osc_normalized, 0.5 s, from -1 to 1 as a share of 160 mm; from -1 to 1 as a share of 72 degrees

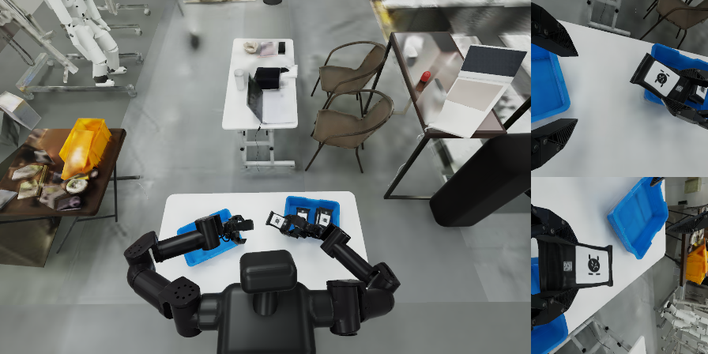R 473 -89 194, 46 65 -61, 88 -44 19, 59. L 430 114 231, 33 -32 -89, -94 -13 -31, 90. Camera -114 -18 1574, 54 1 -84, -1 -100 -2

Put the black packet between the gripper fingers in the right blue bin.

[0.251, -0.332, -0.187, 0.068, 0.011, -0.442, 0.19, -0.017, 0.180, 0.007, 0.004, -0.026, 0.052, -0.75]
